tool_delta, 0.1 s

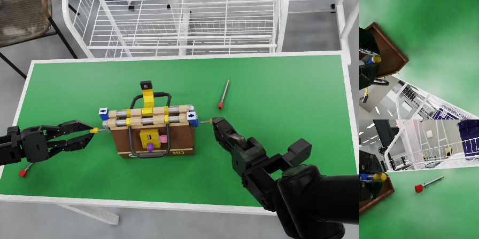R -36 790 343, -52 33 79, -2 92 -39, 10. L -374 792 347, 84 41 36, 4 -70 71, 13. Camera 915, -15 90 41, 99 16 0

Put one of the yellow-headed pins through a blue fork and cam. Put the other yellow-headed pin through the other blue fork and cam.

R495502499499499499490 L496500505500500500487
